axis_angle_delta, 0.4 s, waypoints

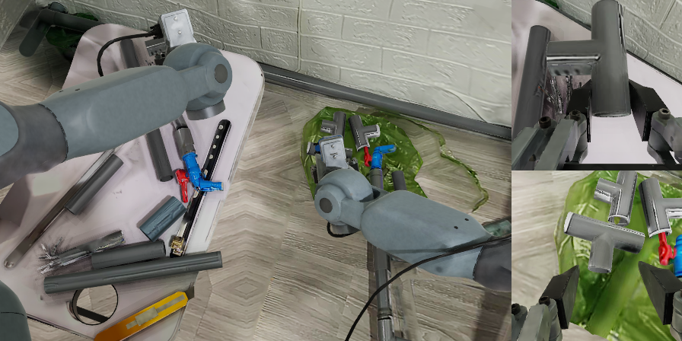R 573 -192 96, 56 -14 -82, 1 -98 18, 53. L 739 118 327, 68 16 -72, 23 -97 0, 29. Camera 105 31 1196, 39 -4 -92, -11 -99 0

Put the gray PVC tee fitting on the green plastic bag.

right position: -0.8 -0.3 5.3; rotation: 0.05 0.14 0.99 25.8; gripper: 5.4
left position: -4.8 -3.9 0.1; rotation: 0.01 0.01 -1.00 26.2; gripper: 0.0
